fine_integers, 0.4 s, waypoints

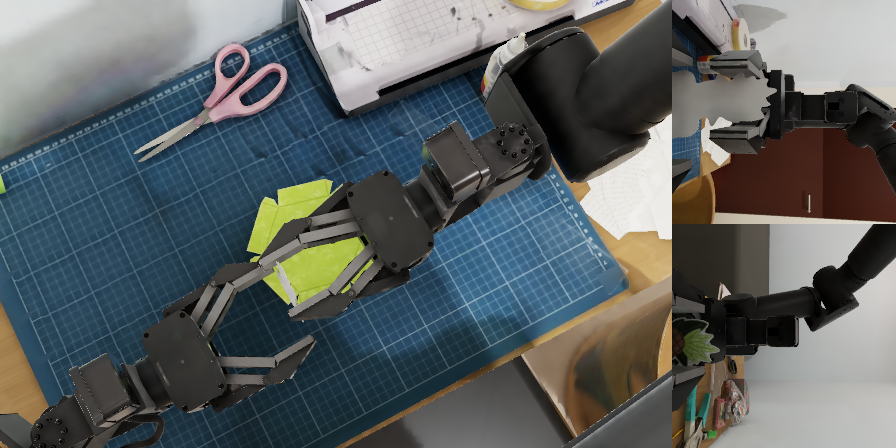R 272 24 199, 0 100 0, 100 0 0, 42. L 262 34 156, 0 -100 0, -100 0 0, 68. Camera 172 37 836, 19 -11 -98, -51 -86 0
27164,2427,19925,-12099,-12075,-12098,4164,26229,3365,15626,12092,-12117,12070,6791

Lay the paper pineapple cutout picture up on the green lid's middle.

27065,2460,19960,-12050,-12094,-12068,3503,26280,7967,16946,12139,-12101,12086,6776
